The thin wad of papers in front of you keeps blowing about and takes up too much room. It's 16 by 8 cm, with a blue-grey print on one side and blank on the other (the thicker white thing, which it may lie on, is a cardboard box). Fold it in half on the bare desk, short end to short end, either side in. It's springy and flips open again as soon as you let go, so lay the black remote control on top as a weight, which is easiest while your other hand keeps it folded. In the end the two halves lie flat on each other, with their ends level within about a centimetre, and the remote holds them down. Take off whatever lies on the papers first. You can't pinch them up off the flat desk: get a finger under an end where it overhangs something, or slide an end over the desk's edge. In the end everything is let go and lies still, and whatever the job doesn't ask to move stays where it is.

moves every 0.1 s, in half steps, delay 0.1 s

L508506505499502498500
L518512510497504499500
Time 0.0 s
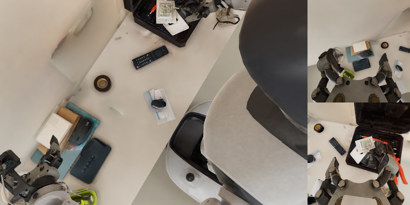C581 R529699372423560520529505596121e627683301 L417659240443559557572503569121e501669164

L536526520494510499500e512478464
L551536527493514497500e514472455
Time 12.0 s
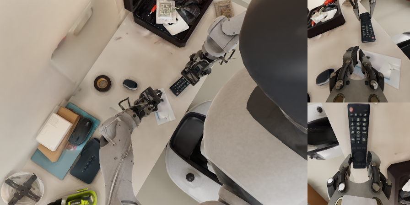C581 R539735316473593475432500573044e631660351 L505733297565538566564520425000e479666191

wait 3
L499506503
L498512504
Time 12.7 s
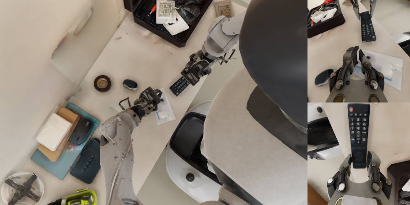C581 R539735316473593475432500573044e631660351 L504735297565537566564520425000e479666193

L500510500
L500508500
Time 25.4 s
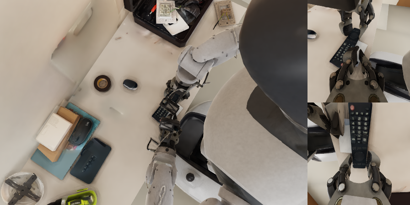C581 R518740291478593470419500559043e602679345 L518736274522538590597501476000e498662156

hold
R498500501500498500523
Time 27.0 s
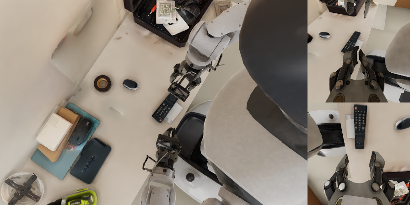C581 R524717299478593470419500559065e605666359 L515718259523538590597500475000e493639145

R500488504 L493492504
R499488506e494476520 L493492504
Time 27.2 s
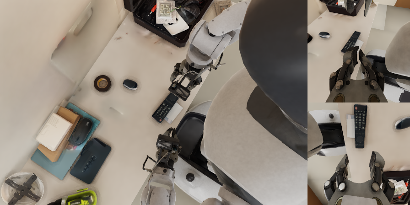C581 R525716299479593470419500559065e605665360 L515718258523538589597500475000e493639144

R499486506e491472523 L493492504
R500490504 L495494503
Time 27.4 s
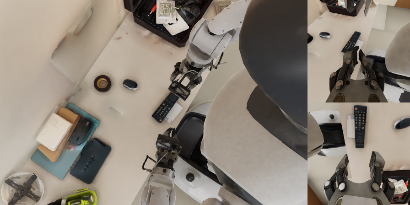C581 R525715300479593470419500559065e604663362 L515717259522538590597500476000e493639144

R498494501 L497496502
hold
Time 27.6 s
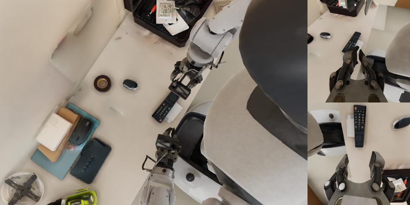C581 R525714300478593470419500559065e604662363 L515717259522538590597500476000e493639144

hold
hold
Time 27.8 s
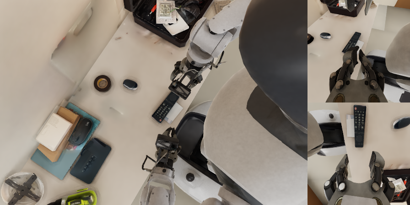C581 R524714300478593470419500559065e604661363 L514717259522538590597500476000e493639144

hold
hold
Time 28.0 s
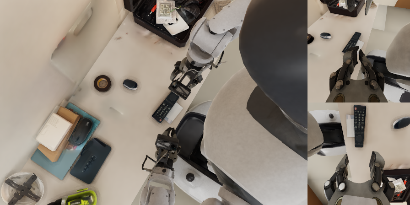C581 R524714300478593470419500559065e604661363 L514717259522538590597500476000e493639144

hold
hold
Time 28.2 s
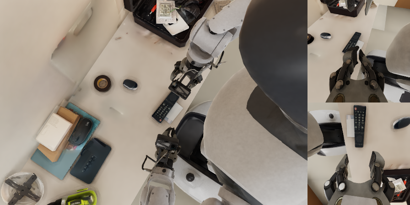C581 R524714300478593470419500559065e604661363 L514717259522538590597500476000e493639144

hold
hold
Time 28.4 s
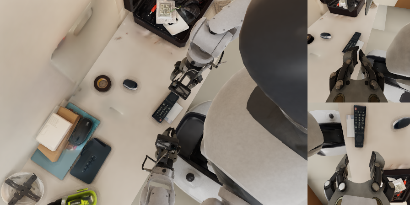C581 R524714300478593470419500559065e604661363 L514717259522538590597500476000e493639144

hold
hold
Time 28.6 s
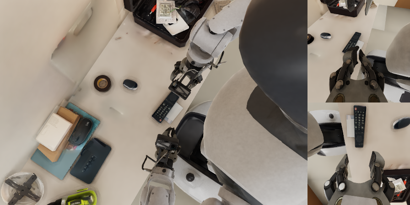C581 R524714300478593470419500559065e604662363 L514717259522538590597500476000e493639144

hold
hold
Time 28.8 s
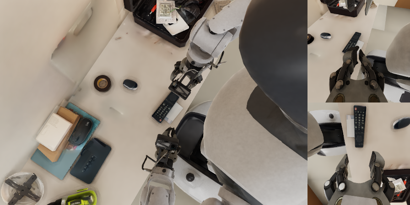C581 R524714300478593470419500559065e604662363 L514717259522538590597500476000e493639144

done
